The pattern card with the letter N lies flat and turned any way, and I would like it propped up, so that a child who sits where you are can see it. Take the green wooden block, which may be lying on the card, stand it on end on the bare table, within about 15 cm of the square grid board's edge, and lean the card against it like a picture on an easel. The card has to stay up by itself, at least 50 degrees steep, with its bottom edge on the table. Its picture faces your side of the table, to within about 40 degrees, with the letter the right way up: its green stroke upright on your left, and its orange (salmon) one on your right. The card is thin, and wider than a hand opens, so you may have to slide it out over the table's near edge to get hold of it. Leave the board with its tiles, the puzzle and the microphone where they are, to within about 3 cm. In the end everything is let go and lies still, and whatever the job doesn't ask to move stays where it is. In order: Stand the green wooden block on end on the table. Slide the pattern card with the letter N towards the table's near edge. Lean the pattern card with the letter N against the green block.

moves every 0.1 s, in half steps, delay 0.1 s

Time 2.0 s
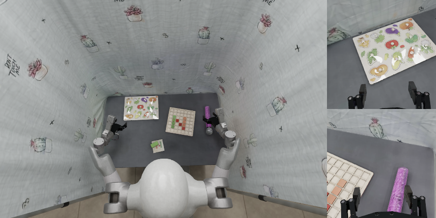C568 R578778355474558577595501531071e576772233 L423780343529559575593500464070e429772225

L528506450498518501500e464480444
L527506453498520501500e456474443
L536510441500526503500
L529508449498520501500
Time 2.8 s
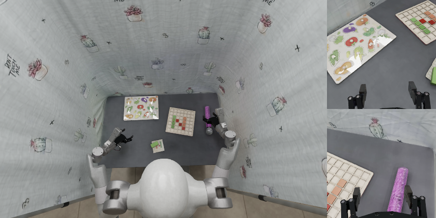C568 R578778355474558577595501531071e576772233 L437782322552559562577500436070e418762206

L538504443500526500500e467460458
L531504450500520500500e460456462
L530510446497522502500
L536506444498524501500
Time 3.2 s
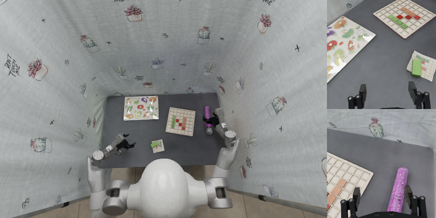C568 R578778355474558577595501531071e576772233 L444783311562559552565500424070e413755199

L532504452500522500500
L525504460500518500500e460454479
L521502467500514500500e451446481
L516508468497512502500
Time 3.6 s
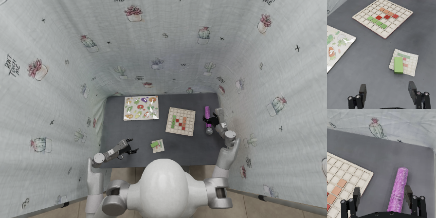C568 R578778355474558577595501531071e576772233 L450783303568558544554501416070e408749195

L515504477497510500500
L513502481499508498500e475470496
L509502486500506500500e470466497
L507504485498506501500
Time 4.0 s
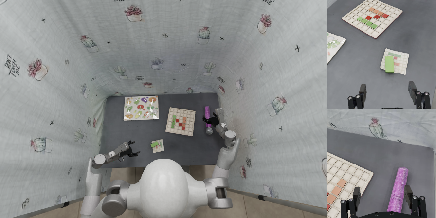C568 R578778355474558577595501531071e576772233 L452784299570559540549500413070e404744194

L509500489500506500500
L509500489
L509500489500506500500e480474500
L507500490e476472500
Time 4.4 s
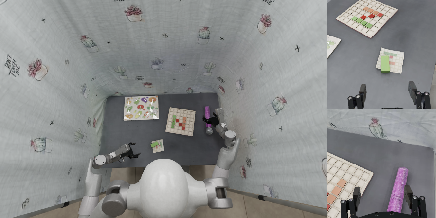C568 R578778355474558577595501531071e576772233 L454783297572558538546500411070e402741193

L503504490
L502502496
hold
hold
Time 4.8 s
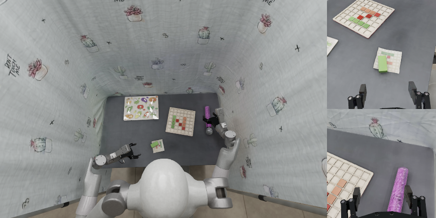C568 R578778355474558577595501531071e576772233 L454784296572559537546500411070e400738193

R473506490500494500500
R444514481500488500500
R443516480498488501500
R445516478497488500500
R436516477499486498500
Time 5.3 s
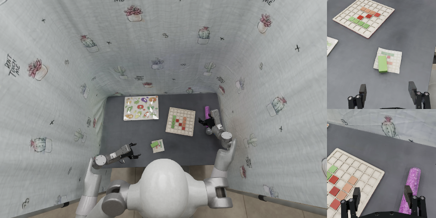C568 R568781352468558575592501539071e574772229 L454784296572559537545500411070e400738193

R430518475500486500500
R431518474500486500500
R431518474498486501500
R431518474497486500500
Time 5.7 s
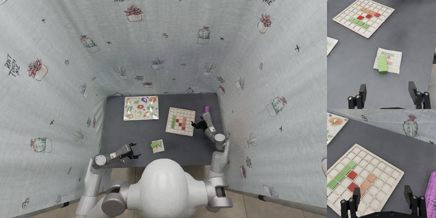C568 R554784347460558571588501548071e572772225 L454784296572559537545500411070e400738193

R431516474499484498500
R432516475500484500500
R432518475500486500500
R431518474498486501500
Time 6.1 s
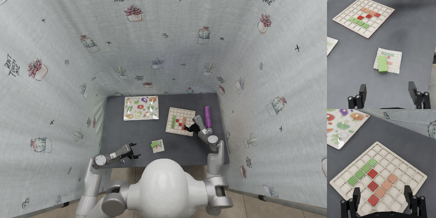C568 R540787342453559566582500558071e571772222 L454784296572559537545500411070e400738193

R430516475498486501500
R432516475499486498500
R431516474499484498500e512496496
R431516474500482500500e517496500
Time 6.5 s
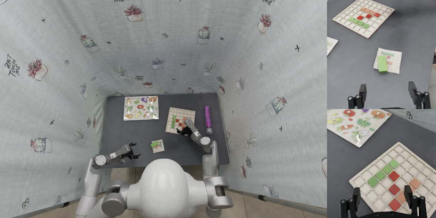C568 R525791337447559560575501566071e570771221 L454784296572559537545500411070e400738193

R445518476499482498500
R450524475499478498500
R447524475499470498500
R454528474499466498500
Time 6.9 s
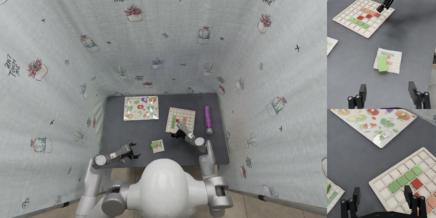C568 R513795331437560550563501578071e574771223 L454784296572559537545500411070e400738193

R463526477500464497500
R468528476499464496500
R466526478499464496500
R465526479499464498500
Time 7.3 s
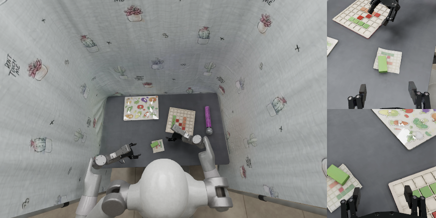C568 R505800326427561531540501592071e580771230 L454784296572559537545500411070e400738193

R466526480499464498500
R466526480500464497500
R466524480500464497500e528488566
R466526480500464497500e529484570
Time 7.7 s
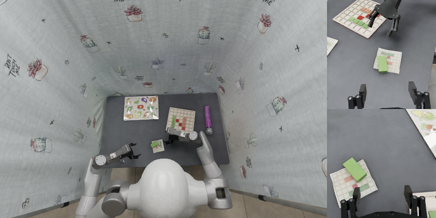C568 R497805320422561510514502599071e583770241 L454784296572559537545500411070e400738193

R473528483504464495500
R471524481502466496500
R472520486500470497500e506484562
R476512490502478499500e510482557
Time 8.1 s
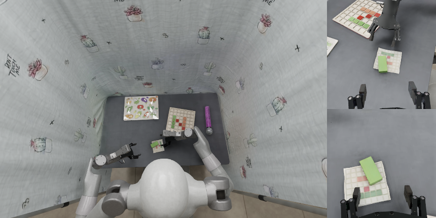C568 R490811315422562491489501599071e585768252 L454784296572559537545500411070e400738193

R489514498502482496500
R489512495500484497500
R486506495502488499500
R486506495502490499500e510482535
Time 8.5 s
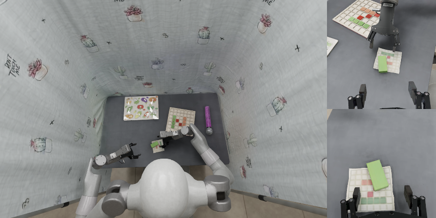C568 R488813314425564483478500598071e585765260 L454784296572559537545500411070e400738193

R488506494500490500500e516478538
R504506505503494498500
R500506503502494499500
R495508496500492500500
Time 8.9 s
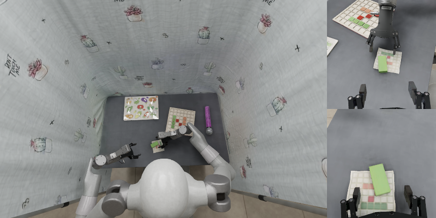C568 R486814312426564479473500596071e586763265 L454784296572559537545500411070e400738193

R492504496500492500500e506484528
R493502498e509484523
R506504505
R504502502
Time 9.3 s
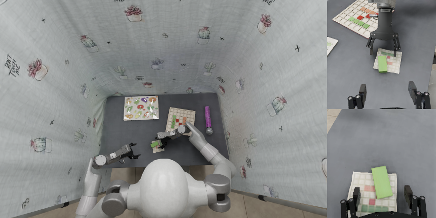C568 R485815312427564476469500595071e587761268 L454784296572559537545500411070e400738193

hold
hold
hold
R488508494500500500484
R477514489500500500484
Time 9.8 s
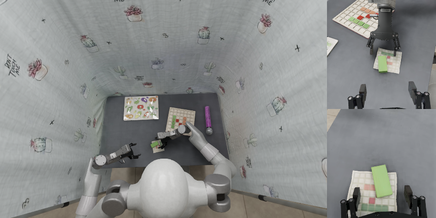C568 R485815312427564477469500595066e586761268 L454784296572559537545500411070e400738193

R475516486500500500489
R478514487e496498508
R486510491e501494512
R495508496
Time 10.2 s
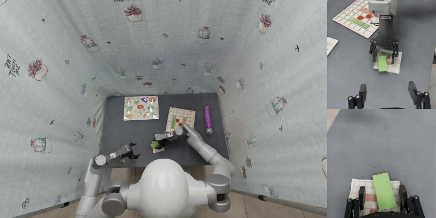C568 R480818309427564476469500595055e585762269 L454784296572559537545500411070e400738193

R496510498
R492512496
R489510495
R491508494
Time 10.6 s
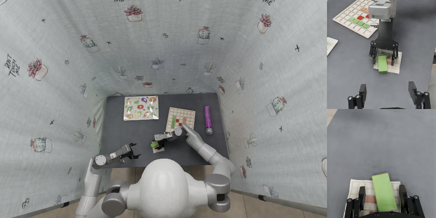C568 R479820309427564477470500595055e585761270 L454784296572559537545500411070e400738193

R494508495e501496509
R496510495e501494509
R501506502499500498460
R501502502499500498460
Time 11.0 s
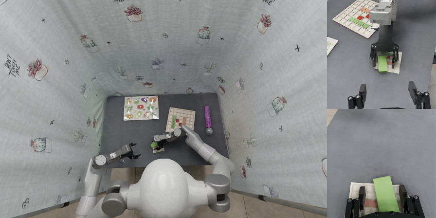C568 R478821308427564477470500595042e584761271 L454784296572559537545500411070e400738193

R500500500500500500460
R499500498500500500472
R499500498500500500472
R499500498500500500473
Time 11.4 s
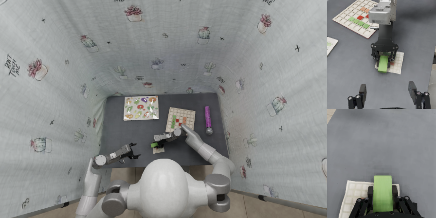C568 R478821308427564477470500595029e585761270 L454784296572559537545500411070e400738193

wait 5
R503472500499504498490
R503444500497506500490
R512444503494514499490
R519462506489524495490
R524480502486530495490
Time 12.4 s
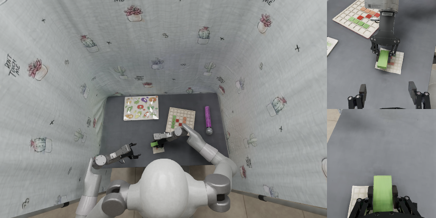C568 R480811309426565482480506598029e589760268 L454784296572559537545500411070e400738193

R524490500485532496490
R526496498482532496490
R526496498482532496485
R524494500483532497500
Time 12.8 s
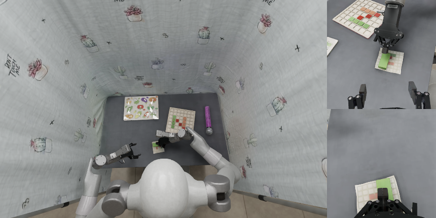C568 R485809310425566492505517598000e592761261 L454784296572559537545500411070e400738193

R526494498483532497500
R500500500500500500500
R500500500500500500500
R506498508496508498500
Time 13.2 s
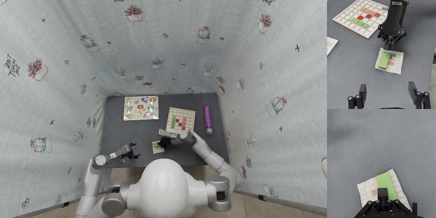C568 R487809310426567497515522596000e594762256 L454784296572559537545500411070e400738193

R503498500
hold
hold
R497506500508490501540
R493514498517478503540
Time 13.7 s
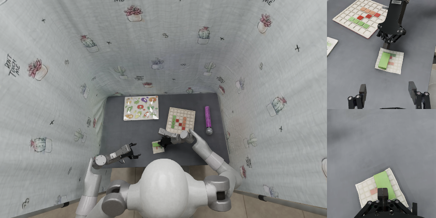C568 R486809310425566496513521597009e594762257 L454784296572559537545500411070e400738193

R494522499520472503540
R494524502522472503523
R494526502521476505510
R494526499517478503500
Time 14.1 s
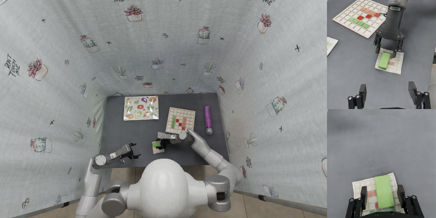C568 R484813309424564492493505600052e593761261 L454784296572559537545500411070e400738193

R493526500510486500500
R488522501504494502500
R492520499
R496512501
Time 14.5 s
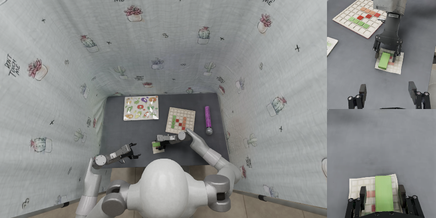C568 R483818309424564490487500599052e592761262 L454784296572559537545500411070e400738193

R497510500
R494512499
R494514499
R496512498
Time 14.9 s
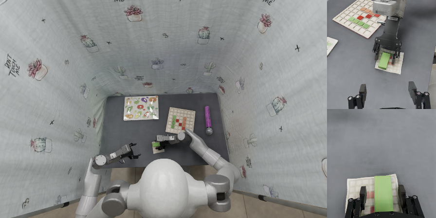C568 R482820309424564490487501599052e591762262 L454784296572559537545500411070e400738193

R496510498
R496512498
R499508498502500499460
R499504498502500499460
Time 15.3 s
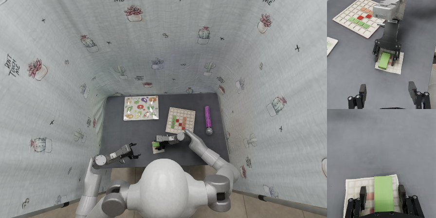C568 R481821309423564490487500599040e590762262 L454784296572559537545500411070e400738193

R500504497499498498461
R500504497499498498473
R500504497499500498473
R502504499500500500473
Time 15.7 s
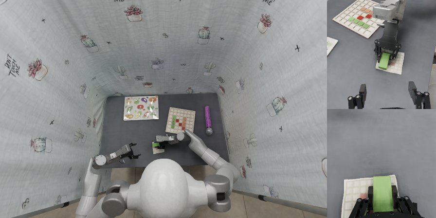C568 R481821309424564490487500599028e590762263 L454784296572559537545500411070e400738193

hold
hold
hold
hold
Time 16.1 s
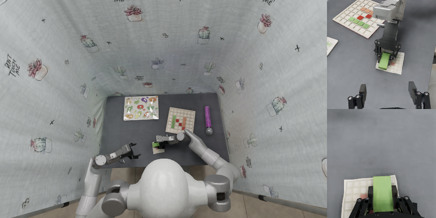C568 R481821309424564490486500599028e590762262 L454784296572559537545500411070e400738193

hold
R504474499497504500490
R507446500496506498490
R510440503493514500490
R512450506490522500490
R520470503486528498490
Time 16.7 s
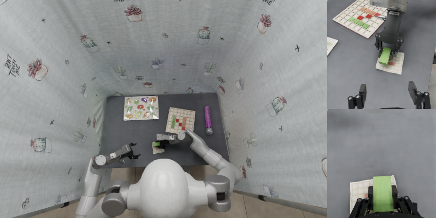C568 R484813309425565493497507600028e593761260 L454784296572559537545500411070e400738193

R521480505484530499490
R521486502483530500490
R521484502483532500490
R521484502483532500490
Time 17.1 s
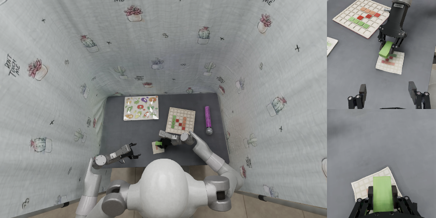C568 R489811310426567503521520596028e595763252 L454784296572559537545500411070e400738193

R521484502484532502490
R518484501482532503490
R517484500482532503490
R517482503484532505490
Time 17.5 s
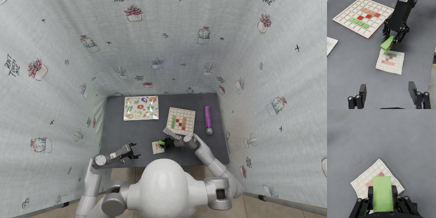C568 R494810310428568511543531585028e593765242 L454784296572559537545500411070e400738193

R516482501484532505490
R518484501484534505490
R516482501485534506490
R516482501483534507490
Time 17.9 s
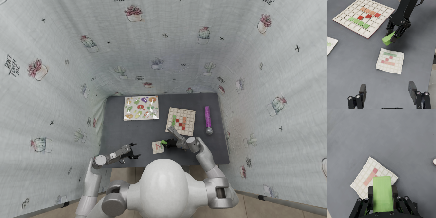C568 R499808311431570520561541567028e586768231 L454784296572559537545500411070e400738193

R517480503483534507490
R518482504483534507490
R518482504484534509490
R525486507486532505490
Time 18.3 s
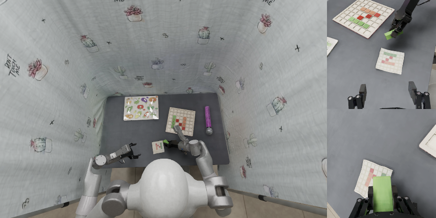C568 R503806311434570527573552544028e578770221 L454784296572559537545500411070e400738193

R524486505485532506490e487496472
R522486506483532507490
R520488507481532509490
R515490507481530511490
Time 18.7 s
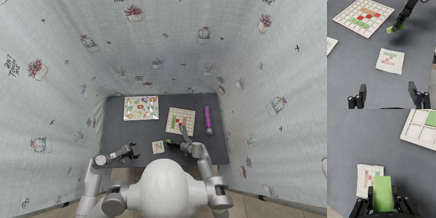C568 R508805311438572532578559518028e574769216 L454784296572559537545500411070e400738193

R515492507479528513490
R515494507479528513490e462502488
R519496509478530511490
R518498507477530512490
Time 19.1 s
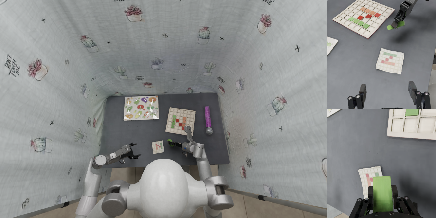C568 R511805311439573532575566492028e566770213 L454784296572559537545500411070e400738193

R513496508478530514490e499500498
R518498507478530511490e531498502
R524504502479526508490
R520500503478526511490
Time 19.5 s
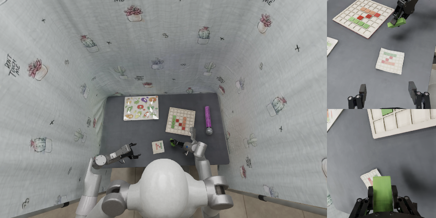C568 R514805312439573532564569466028e565770213 L454784296572559537545500411070e400738193

R518500504478528511490e524498502
R518498507478528511490e535498504
R521500502479526508490
R519498506479528508490
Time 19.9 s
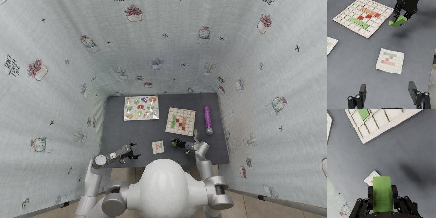C568 R517806312440574531550565443028e568769213 L454784296572559537545500411070e400738193

R518496507478528511490e522498503
R516494508479530513490e536496506
R522498506479526508490
R517496503480526510490
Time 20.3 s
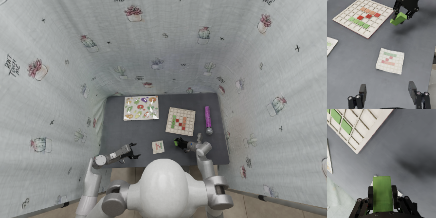C568 R521807311441575530531556423028e570769213 L454784296572559537545500411070e400738193

R517496510481530511490e517498503
R515496507479530513490e530496503
R522500503479526508490
R520498503477528509490
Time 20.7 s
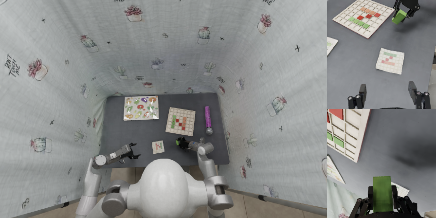C568 R524807312442575530510544411028e572769213 L454784296572559537545500411070e400738193

R518496507478530511490e515498504
R514494509481530511490e528496504
R522500506480526507490
R516496505480528510490
